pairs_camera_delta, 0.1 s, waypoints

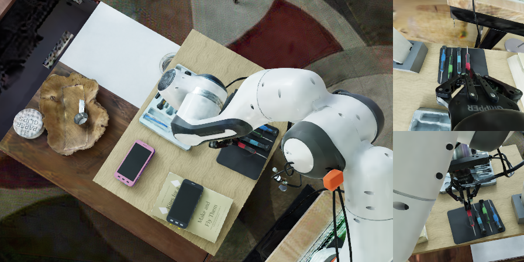R 118 30 1406, 58 47 66, -45 87 -23, 11. Camera 1643, 0 -24 -97

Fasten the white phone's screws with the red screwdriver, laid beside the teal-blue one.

position x=-4 y=+2 z=+7 rotation rx=+0.3 ry=+0.9 rz=-0.4 grip=-11
